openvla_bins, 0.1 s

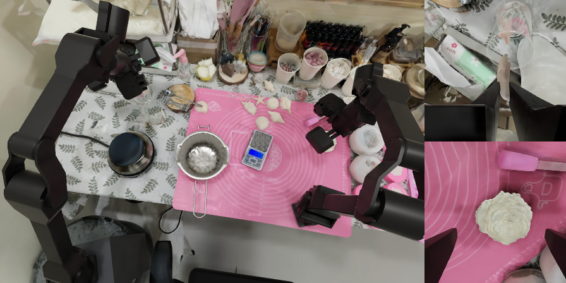R 335 -16 719, 0 33 95, 85 -50 18, 86. L -229 -202 684, -7 -19 98, -90 43 2, 6. Camera 742, -1 -32 -95

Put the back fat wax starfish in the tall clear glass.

126 127 128 128 128 129 255 128 128 128 128 128 128 0
